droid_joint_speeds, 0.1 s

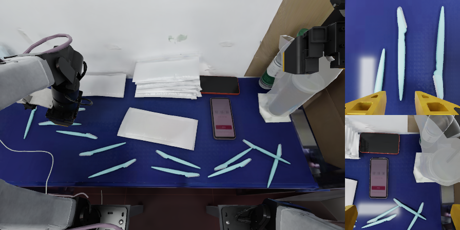R joints -12 78 98 -83 -6 -11, 283 -271 300, 47 1 -88, 2 -100 0, 94. L joints 6 97 63 -53 -30 -83, 291 344 70, 0 51 -86, 100 -1 -1, 27. Camera 52 -1 541, 45 1 -89, 0 -100 -1

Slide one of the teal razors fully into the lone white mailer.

[0.00, 0.00, 0.00, 0.00, 0.00, 0.00, 0.00, 0.00, 0.00, 0.00, 0.00, 0.00, 0.00, 0.72]
